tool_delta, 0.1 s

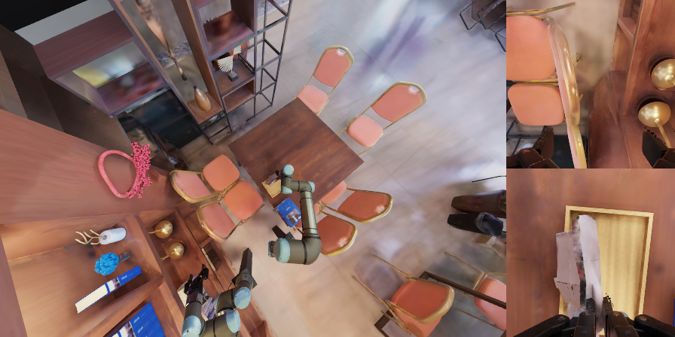R 232 1248 219, 0 100 -1, 63 0 -78, 9. L -350 1014 -405, -29 87 39, -80 1 -61, 87. Camera 1445, 0 97 24, 100 0 0

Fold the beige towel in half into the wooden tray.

R500515508500500500491 L500500500
